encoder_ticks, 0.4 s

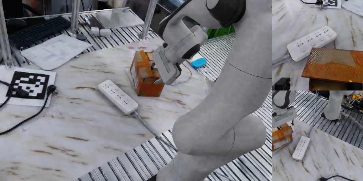R joints -24 15 -8 -137 47 134 -94, 420 -194 141, 17 47 -86, 93 -37 -2, 76. Camera -90 470 815, 47 -54 -69, -56 -79 24
1777,2217,1954,488,2580,3575,984,76

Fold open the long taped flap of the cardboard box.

1797,2187,1962,477,2591,3587,1020,78
